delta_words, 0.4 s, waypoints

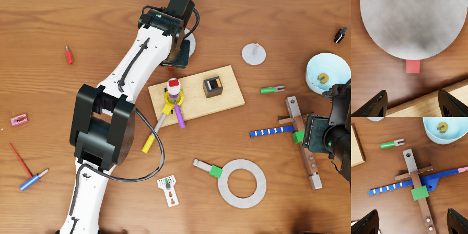R 307 698 229, 5 82 57, 100 0 -8, 58. L -16 828 454, 3 97 25, 99 0 -13, 45. Camera 898, 0 94 33, 100 0 0

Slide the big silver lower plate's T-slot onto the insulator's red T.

R right 0 tipaway 0 open 1 L right 1 down 46 away 12 tipaway 0 open 1
